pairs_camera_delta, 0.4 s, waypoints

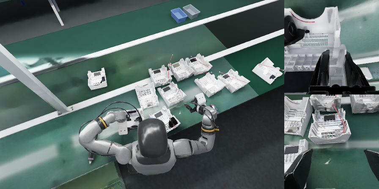R 312 49 985, -35 -31 88, 91 -34 23, 82. L -117 154 948, -4 26 97, -99 11 -7, 19. Camera 1053, -1 -48 -87

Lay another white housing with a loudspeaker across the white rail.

R: position x=+0 y=+0 z=+0 | L: position x=-2 y=+0 z=-2 rotation rx=+1.1 ry=+0.5 rz=-3.6 grip=-19
